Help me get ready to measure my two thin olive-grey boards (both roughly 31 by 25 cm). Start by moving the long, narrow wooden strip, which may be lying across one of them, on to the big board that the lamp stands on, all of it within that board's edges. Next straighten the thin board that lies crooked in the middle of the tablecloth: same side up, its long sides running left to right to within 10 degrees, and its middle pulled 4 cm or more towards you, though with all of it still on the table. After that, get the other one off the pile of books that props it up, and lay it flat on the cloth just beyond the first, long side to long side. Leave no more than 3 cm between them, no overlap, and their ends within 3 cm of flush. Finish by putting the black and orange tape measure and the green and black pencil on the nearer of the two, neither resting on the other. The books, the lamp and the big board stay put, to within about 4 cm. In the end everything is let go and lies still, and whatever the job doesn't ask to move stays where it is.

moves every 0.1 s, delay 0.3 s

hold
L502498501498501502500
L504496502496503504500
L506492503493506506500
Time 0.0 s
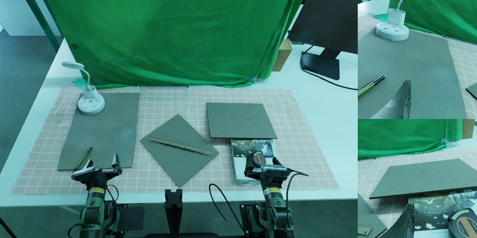C556 R584687332505525597600507493100 L427689332489523597596479516100

L508489504491508507500
L510487506489510509500
L512487509487512512500
L514486512486514515500
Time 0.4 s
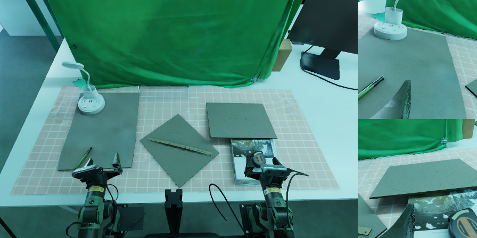C556 R584687332505525597600507493100 L428688332491526596597482514100

L516485515485516517500
L519485518484519519500
L522487521483521520500
L526489525483523521500
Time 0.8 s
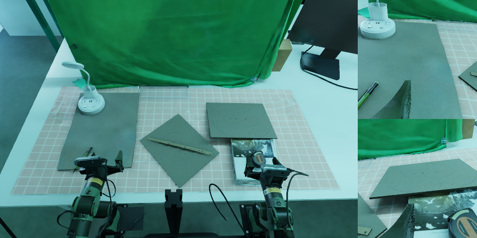C556 R584687332505525597600507493100 L432683335501540592600496501100

L530492527483525521500
L535495529483527521500
L540500530482529521500
L544505530483530521500
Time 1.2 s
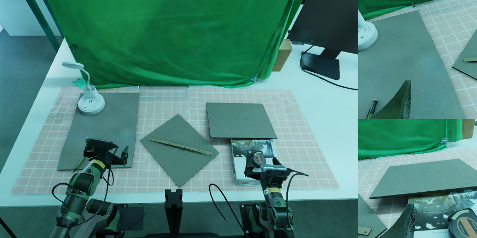C556 R584687332505525597600507493100 L439678342510557582596516477100

L548510529483531520500
L551515527484532520500
L553520524484533519500
L555525520485533518500
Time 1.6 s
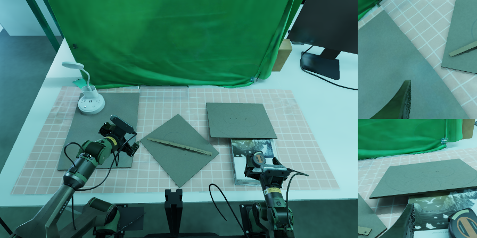C556 R584687332505525597600507493100 L452677352518575564578530444100

L556529515486533517500
L556532511487532516500
L554534506487531515500
L550536502488529514500
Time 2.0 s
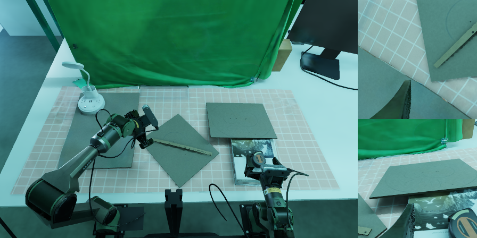C556 R584687332505525597600507493100 L469684361519589542545531416100

L547536498488527513500
L542535495489525512500
L537533493490522510500
L531529491491519508500
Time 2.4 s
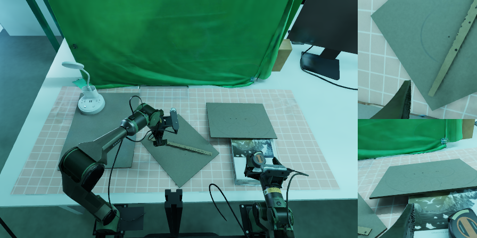C556 R584687332505525597600507493100 L486695364515596524509523403100

L525525491492516507500
L519519492494512505500
L513513493496508503500
L507507495497505502500
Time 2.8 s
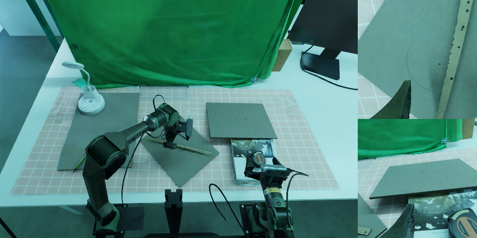C556 R584687332505525597600507493100 L497705363509599512484514402100

L504504496498503501500
L503503496
L503503496
L502503496
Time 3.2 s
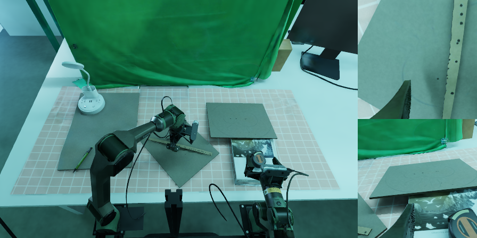C556 R584687332505525597600507493100 L501709362506599509476510404100

L502503497
L502502497
L501501498
hold
hold
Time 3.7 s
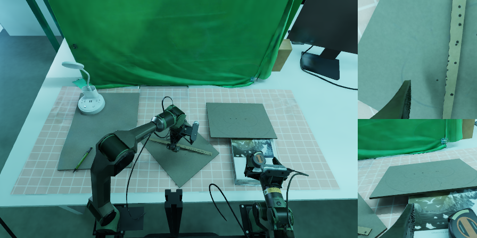C556 R584687332505525597600507493100 L501710362506600508474509404100

hold
hold
L500512499497499502474
L500521499495498504474
L499524498495498504487
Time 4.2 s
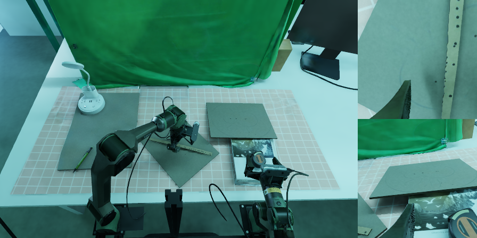C556 R584687332505525597600507493100 L501710361506600507474509404100

L498521499496498504480
L498517500497498503481
L499515500497497502490
L499513501498497502500
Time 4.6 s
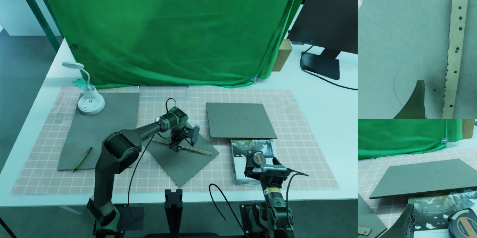C556 R584687332505525597600507493100 L501716361502600503474503404070

L499510501498497502500
L498508502
L498508502
L498509501
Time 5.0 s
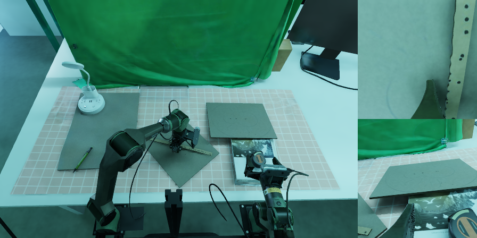C556 R584687332505525597600507493100 L501721360499600499474499403056

L498509502
L498507502501498499481
L498505502501498499481
L498504502501498500490
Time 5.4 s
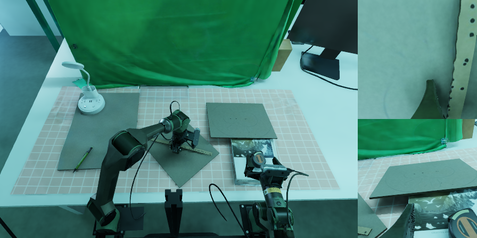C556 R584687332505525597600507493100 L501723360498600498474497403056

L497503501
L497503500
L497503500
L497503500500498500464
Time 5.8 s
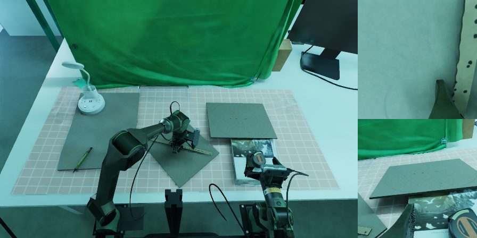C556 R584687332505525597600507493100 L502724360498600498475498403037

L497502500500499500464
L497502500500500501479
L498502501500500500488
L498502501500500500488
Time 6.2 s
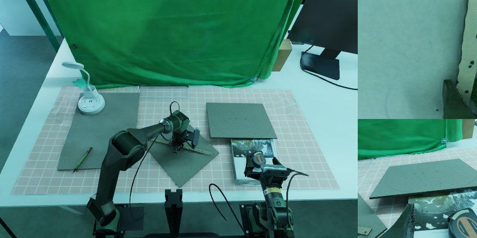C556 R584687332505525597600507493100 L502724360499600499476498403018

L498502501500500500488
L499502500
hold
hold
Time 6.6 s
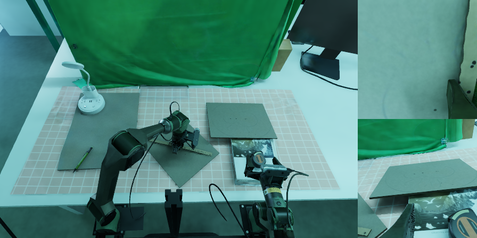C556 R584687332505525597600507493100 L501724360499600498476498403014

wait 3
L498486501502498498490
L496470502505495496490
L490462504506491495490
L487454509508488493490
L483462512506483494490
L479471512504479496490
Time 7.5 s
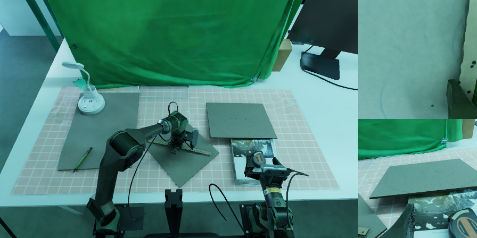C556 R584687332505525597600507493100 L500722360500600500478500402014

L475480513502476497490
L472484514502475497490
L470486515502475497490
L471486516502475497490
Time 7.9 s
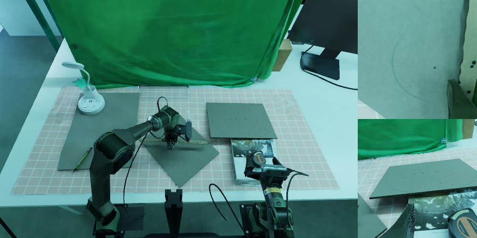C556 R584687332505525597600507493100 L493714363503600504497504400014

L472486516503475496490
L472486516503475496490
L472486516503475496490
L472486516503475496490
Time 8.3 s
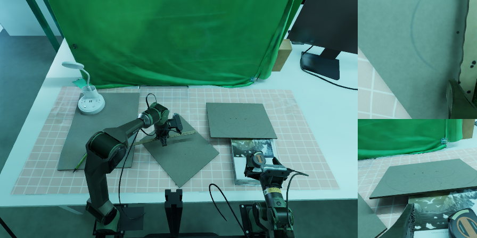C556 R584687332505525597600507493100 L482714367502600504525503403014

L473486516503475496490
L473486516503475496490
L473486516503475496490
L473486516503474496490
